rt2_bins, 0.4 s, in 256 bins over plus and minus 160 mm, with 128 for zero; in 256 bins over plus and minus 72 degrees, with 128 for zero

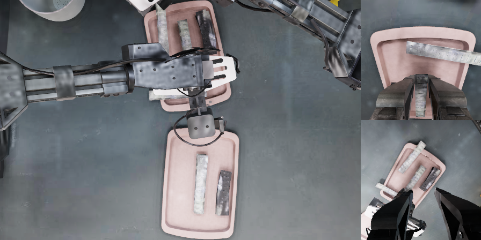R 238 28 192, 6 6 -100, 73 -69 0, 30. L 130 -5 31, 16 1 -99, -21 98 -2, 17. Camera -8 -11 854, 5 3 -100, 2 -100 -3

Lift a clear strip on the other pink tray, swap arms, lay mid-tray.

0 127 128 128 128 128 128 135 128 128 128 128 128 128 211
